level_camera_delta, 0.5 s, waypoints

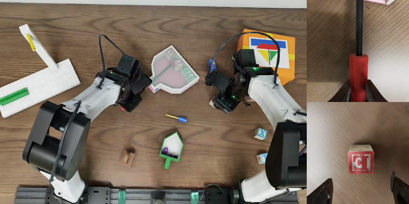R 252 829 296, -12 99 10, 66 0 75, 59. L -64 862 304, 15 98 15, 71 -1 -70, 16. Camera 892, 2 95 33, 100 -2 0

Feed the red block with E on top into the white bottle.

R498541501500501502501 L481498494500521497484
